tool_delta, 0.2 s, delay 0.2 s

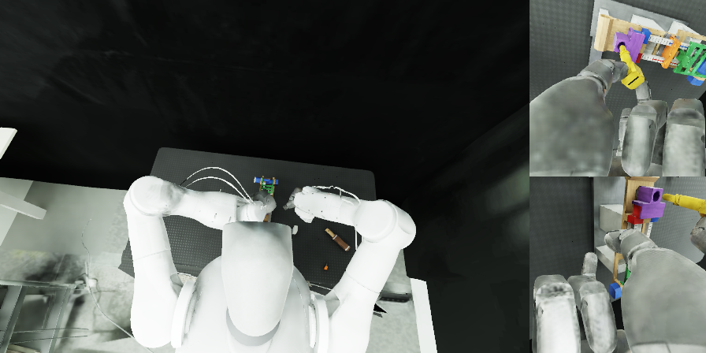R 125 1079 368, -43 88 -22, -57 -45 -69, 20, tips -41 -82 195, -38 -108 194, -21 -77 97, -3 -80 91, 17 -87 79. L 15 1035 336, -20 97 17, 59 -2 80, 16, tips -41 88 191, -40 111 192, -20 80 100, 0 82 92, 19 85 84. Camera 1242, 2 90 43, 100 -2 0

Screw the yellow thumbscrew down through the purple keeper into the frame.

R500500500500500500499m500500500 L499501502497499500484t500500500r500500500l500500500
